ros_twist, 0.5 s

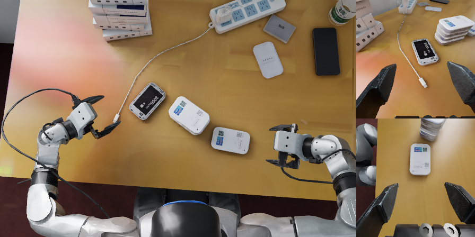R 197 -230 105, 13 63 -76, 98 -21 0, 74. L 311 194 87, 45 -78 -43, -86 -51 1, 77. Camera 131 14 1115, 14 0 -99, -4 -100 0

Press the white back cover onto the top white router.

right_twist: {linear: {x: 0.000, y: 0.001, z: 0.000}, angular: {x: 0.01, y: 0.01, z: -0.01}}
right_gripper: {position: 0.076}
left_twist: {linear: {x: 0.000, y: 0.000, z: 0.000}, angular: {x: 0.00, y: 0.00, z: 0.00}}
left_gripper: {position: 0.078}
